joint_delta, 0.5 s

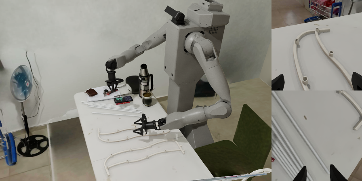R joints -35 -37 45 98 28 -8 85, 564 -113 258, 4 31 -95, 84 50 19, 29. L joints -12 43 -28 -97 34 -10 -1, 497 201 109, 85 -46 -25, -46 -89 3, 83. Camera 1002 1540 1421, -29 -77 -56, -93 36 0

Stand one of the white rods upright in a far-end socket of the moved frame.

R447518547445449537504495 L491513509520500428542507
